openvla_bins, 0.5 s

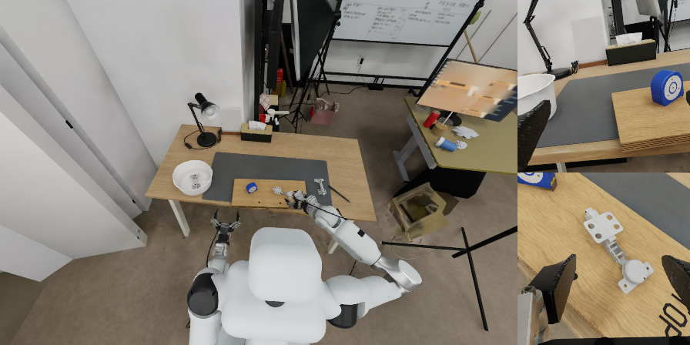R 177 130 1235, -40 -22 89, 78 -60 20, 70. L -162 195 1148, 6 -78 62, 99 11 5, 100. Camera 1162, 2 -62 -79

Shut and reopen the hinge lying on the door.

116 113 141 99 123 85 177 128 128 128 128 128 128 255
